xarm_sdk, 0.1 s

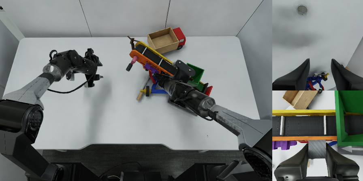R 351 -113 142, 59 7 -80, -41 -84 -37, 30. L 413 172 117, 32 -29 -90, 95 5 32, 44. Camera 2 -3 847, 40 2 -92, 1 -100 -2
right.set_servo_cartesian([351.1, -113.2, 141.8, -155.4, -27.9, -38.1])
right.set_gripper_position(253)
left.set_servo_cartesian([413.4, 172.5, 117.4, 160.3, 17.1, 86.8])
left.set_gripper_position(379)

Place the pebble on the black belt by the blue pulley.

right.set_servo_cartesian([351.3, -113.0, 142.1, -155.4, -27.9, -38.0])
right.set_gripper_position(0)
left.set_servo_cartesian([399.6, 205.4, 87.6, 164.7, 7.1, 79.4])
left.set_gripper_position(382)
